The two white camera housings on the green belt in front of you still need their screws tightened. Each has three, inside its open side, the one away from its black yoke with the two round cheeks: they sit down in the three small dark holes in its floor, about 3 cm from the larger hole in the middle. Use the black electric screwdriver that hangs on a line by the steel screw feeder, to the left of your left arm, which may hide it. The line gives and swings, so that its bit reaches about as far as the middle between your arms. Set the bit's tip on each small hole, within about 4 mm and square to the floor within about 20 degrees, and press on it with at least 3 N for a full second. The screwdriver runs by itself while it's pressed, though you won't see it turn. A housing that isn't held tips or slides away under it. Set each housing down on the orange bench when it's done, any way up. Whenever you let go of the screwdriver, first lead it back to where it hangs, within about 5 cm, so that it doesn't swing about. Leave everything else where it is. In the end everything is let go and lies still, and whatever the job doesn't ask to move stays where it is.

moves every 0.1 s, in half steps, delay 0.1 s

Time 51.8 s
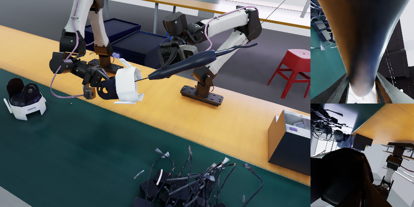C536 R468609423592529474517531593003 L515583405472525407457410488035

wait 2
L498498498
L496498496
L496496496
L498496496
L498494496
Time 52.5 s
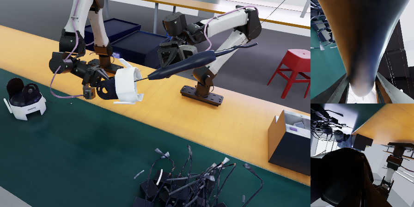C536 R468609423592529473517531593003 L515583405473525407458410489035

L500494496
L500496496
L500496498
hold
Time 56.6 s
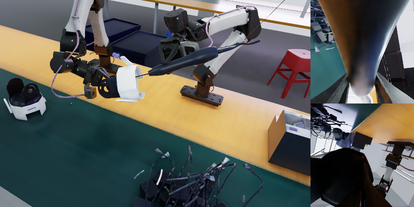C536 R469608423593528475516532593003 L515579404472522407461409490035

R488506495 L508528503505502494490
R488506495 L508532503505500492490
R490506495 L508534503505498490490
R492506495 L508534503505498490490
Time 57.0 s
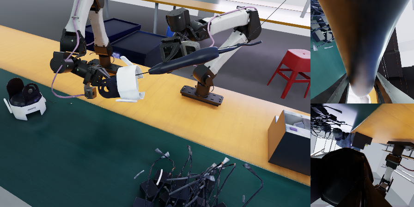C536 R469608423593528475516532593003 L515578404471522407462408490035

R494506495 L508534503505498490490
R494504497 L508532503505498490490
R494504497 L506526503503498492490
R494504497 L504514500
R496502498 L502506500
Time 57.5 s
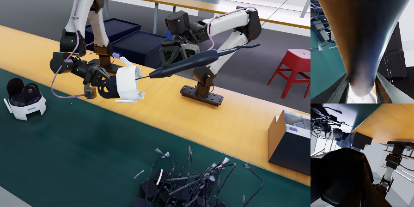C536 R469608423593528474516532593003 L516582404472525407459409488035

hold
hold
hold
hold
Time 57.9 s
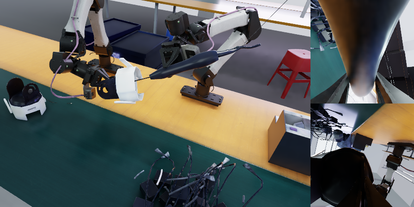C536 R468609423592529474517531593003 L516583404472525407459410488035

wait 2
L496500500
L490500501
L486500503
L488498501
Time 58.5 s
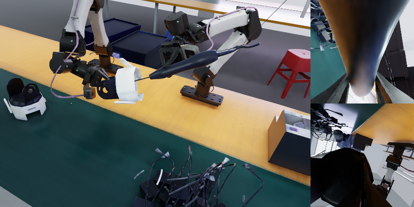C536 R468609423592529474517531593003 L516583405472525407458410488035

L490494499
L492488499499502506490
L492488499499504506490
L492488499499504506490
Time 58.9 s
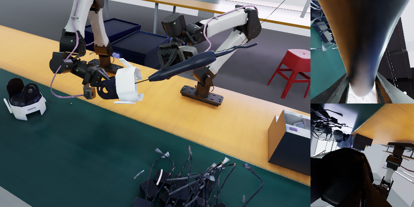C536 R468609423592529474517531594003 L515584404474526407456411487035

L492488501499504506490
L492488501499504506490
L492488501499504506490
L492488499499504506490
L492488499499504506490
L492488501499504506490
L494490501499504506490
L494492501
L494492501
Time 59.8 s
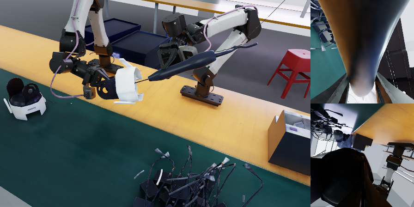C536 R468609423592529474517531594003 L515584404474525407457411488035

L496494502
L496496502
hold
hold
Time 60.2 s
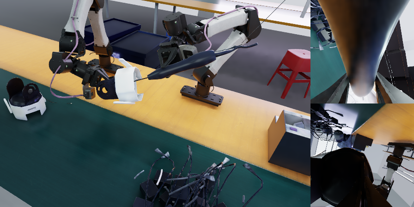C536 R468609423592529473517531593003 L514583404472525407458410489035

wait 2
L504498500
L510496499
L510496499
L510500499
L510506497501496494490
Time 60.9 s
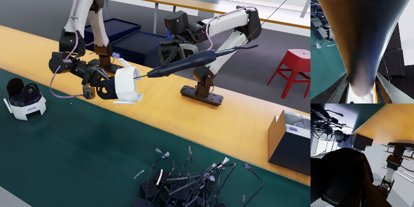C536 R468609423592529473517531593003 L514582405470524408460409489035

L510508497501494494490
L510508497501494492490
L510508497501494492490
L510508497501494494490
L510508497501494494490
L510508497501494494490
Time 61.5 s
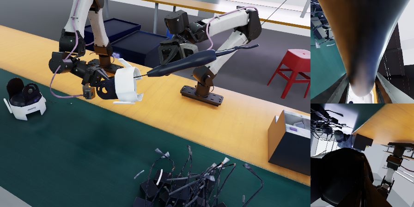C536 R468609423592529473517531593003 L514581405469524408461409489035

L510508497501494494490
L510508497501496494490
L508506499499496494490
L508504499
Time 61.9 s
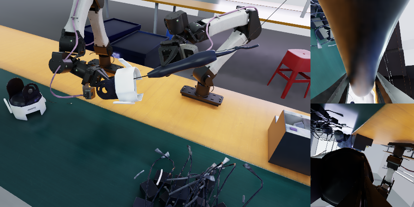C536 R468609423592529473517531593003 L514582405470525408460409488035

L506502499
L504500498
L504500498
hold
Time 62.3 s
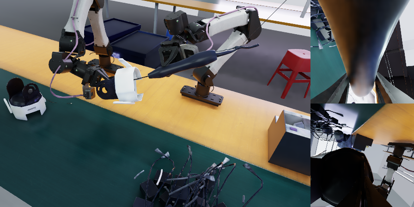C536 R468609423592529473517531593003 L515582405471525408459409488035

hold
hold
hold
hold
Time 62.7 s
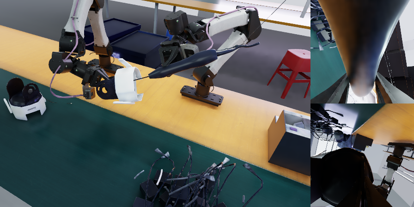C536 R468609423592529473517531593003 L515582404472525407458410488035

hold
L500504498
L500504496
L500504496
L498504496
L498502498
L498502498
L498502498
L498502498
L496502500
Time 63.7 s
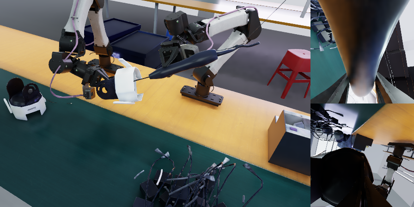C536 R468609423592529473517531593003 L515582404472525407458410489035

L496502502
L494500501
L496500502
L496500502
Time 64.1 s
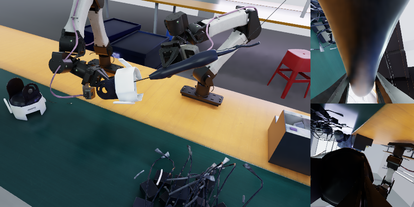C536 R468609423592529473517531593003 L516583404473525407457410489035

L496500502
L496500502
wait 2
L492500501
L486502503
L484502504
L486498505
L489496505
L493496505
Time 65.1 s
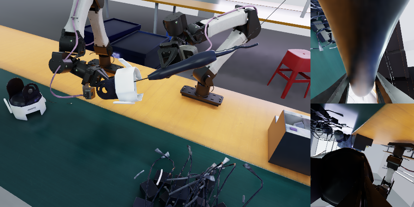C536 R468609423592529473517531593003 L514583404472525407458410489035

L495496506
L495496506
L495496506
L496496504
